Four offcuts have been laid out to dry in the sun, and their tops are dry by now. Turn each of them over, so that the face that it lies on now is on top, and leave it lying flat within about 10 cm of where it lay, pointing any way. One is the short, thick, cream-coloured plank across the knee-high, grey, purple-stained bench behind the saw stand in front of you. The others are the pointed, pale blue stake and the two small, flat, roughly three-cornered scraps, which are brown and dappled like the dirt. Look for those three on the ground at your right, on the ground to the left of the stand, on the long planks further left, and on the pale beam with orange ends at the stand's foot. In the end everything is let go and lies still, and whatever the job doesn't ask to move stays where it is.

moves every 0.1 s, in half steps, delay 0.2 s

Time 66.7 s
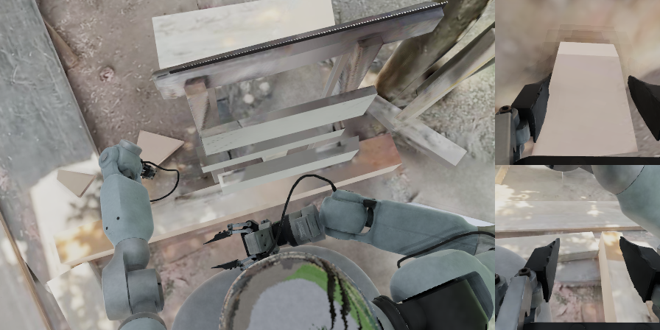C576 R483770266408529474470489595051e638731263 L423869340496597523414486548065e450753248

L524510519e500494508
L518504517504502501528
L518500517504500499528
L520498520504500499525
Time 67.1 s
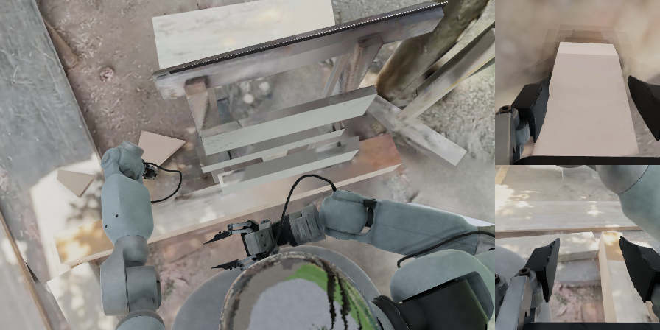C576 R483770266408529474470489595051e638731263 L424871341496597523413485548066e449752249

L520498520504500499511
L522498520
L519500513
L509500506
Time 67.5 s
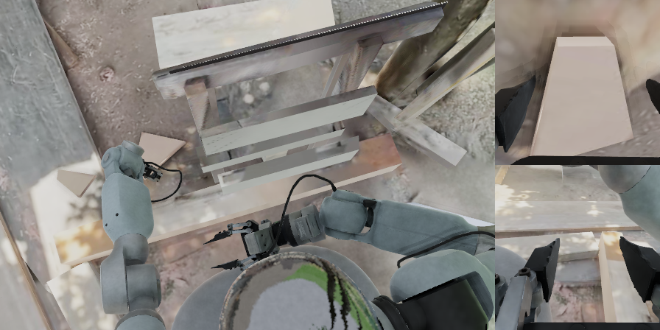C576 R483770266408529474470489595051e638731263 L425871342497597524413485548091e449751250

L505500503
L503500503
hold
hold
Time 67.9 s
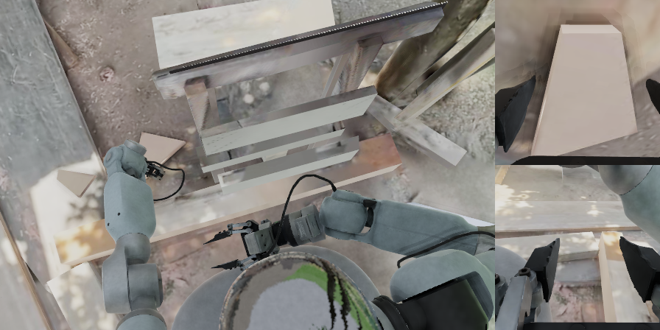C576 R483770266408529474470489595051e638731263 L426871343497597525413485548091e450752250

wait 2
L500478500
L501456498
L498434506506518510500
L502422515510534517500
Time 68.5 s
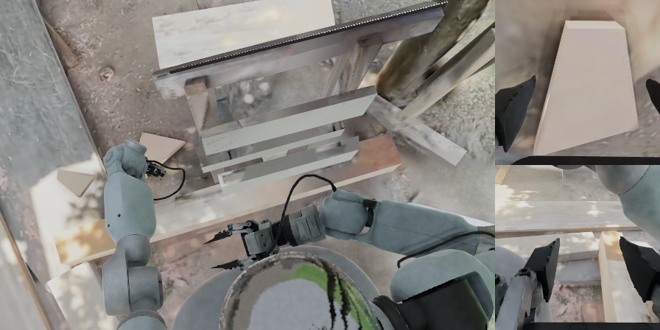C576 R483770266408529474470489595051e638731263 L426867342498597524413486547091e449753246

L507436520514550524500
L507454522517560531500
L509468513516564535500
L510470511515564537500
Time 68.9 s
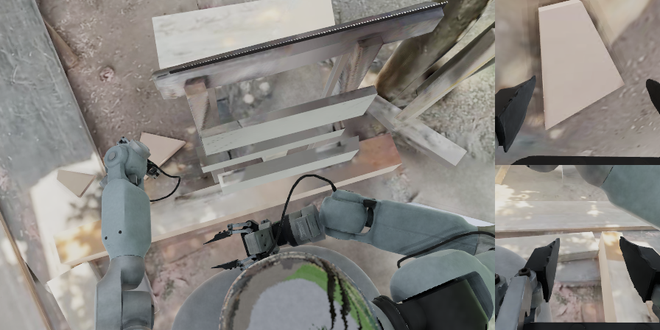C576 R483770266408529474470489595051e638731263 L426855346491593535437468570091e443756235

L509468513513562538500
L512470511513560538500
L511468513514560541500
L510470509514558543500
